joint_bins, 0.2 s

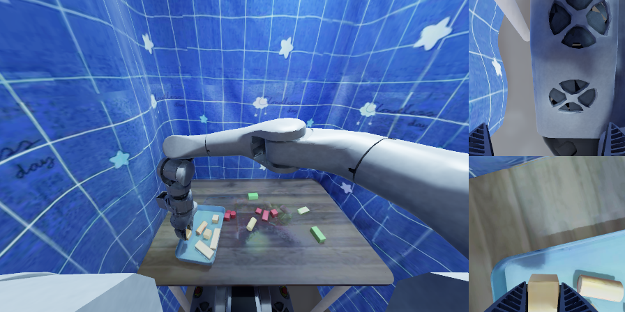R joints 17 20 -100 -61 122 -72 -30, 198 232 97, 3 11 -99, 95 -30 0, 31. L joints 117 0 0 -106 -1 55 1, -89 241 -283, 7 2 -100, 1 -100 -2, 119. Base. Camera -121 23 648, 87 1 -49, 0 -100 -1

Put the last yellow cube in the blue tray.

125 129 126 130 121 129 133 39 128 128 128 128 128 128 128 253 128 128 128
